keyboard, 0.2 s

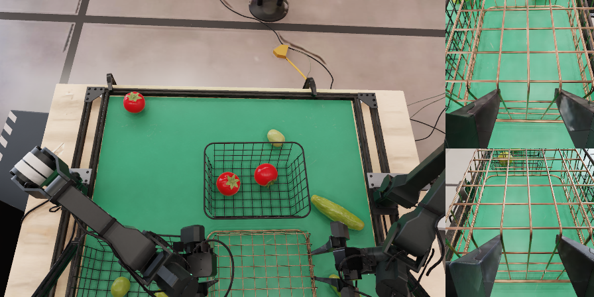R 243 885 83, -82 57 -3, -2 1 100, 53. L -6 882 77, 66 75 3, 4 0 -100, 52. Camera 1019, 2 91 41, 100 -2 0

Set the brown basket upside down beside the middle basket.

R> d1 f16 x15 L> a1 f16 x15
